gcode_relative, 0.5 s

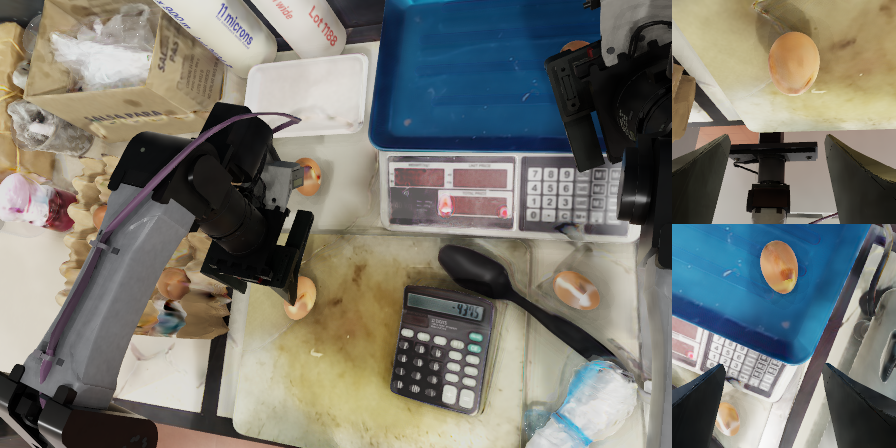R 511 -246 225, 67 24 -70, 34 -94 0, 71. L 342 153 116, -22 5 -98, -15 -99 -1, 71. Camera 290 -200 744, 19 38 -90, 8 -92 -37

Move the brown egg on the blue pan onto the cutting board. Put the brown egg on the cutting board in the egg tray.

T1 G91 G1 X48.9 Y8.4 Z-22.8 A1.8 B-3.6 C5.1 S69.6
T2 G91 G1 X-0.5 Y-1.0 Z-15.2 A0.4 B1.2 C-0.1 S69.9
